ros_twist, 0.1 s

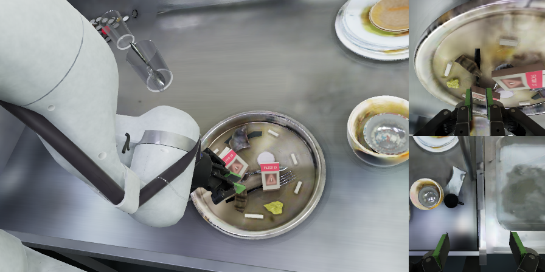R 346 -353 384, 44 1 -90, 3 -100 0, 88. L 326 202 36, 19 -44 -88, 89 45 -3, 22. Camera 4 1 721, 51 35 -78, 20 -94 -28

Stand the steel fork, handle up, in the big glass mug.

right_twist: {linear: {x: 0.000, y: 0.000, z: 0.000}, angular: {x: 0.00, y: 0.00, z: 0.00}}
right_gripper: {position: 0.088}
left_twist: {linear: {x: 0.005, y: -0.012, z: -0.018}, angular: {x: 0.00, y: 0.03, z: -0.02}}
left_gripper: {position: 0.022}
